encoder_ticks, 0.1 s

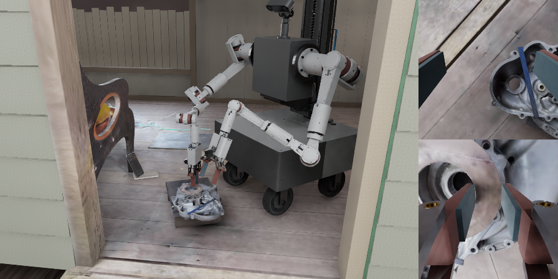R joints 152 -99 -149 -49 46 95 101, 547 -9 191, 1 0 -100, -80 -60 -1, 26. L joints -117 -77 143 -110 -9 103 -59, 621 241 329, 41 3 -91, 8 -100 0, 77. Torso joints 21. Base. Camera 1295 1422 1000, -47 -81 -34, -87 50 0
3781,924,356,1491,2570,3128,3195,26,718,1168,3671,795,1944,3220,1376,77,21,0,0,2048

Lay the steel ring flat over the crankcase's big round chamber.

3766,919,383,1497,2534,3128,3178,11,718,1168,3671,795,1944,3220,1376,78,21,0,0,2048
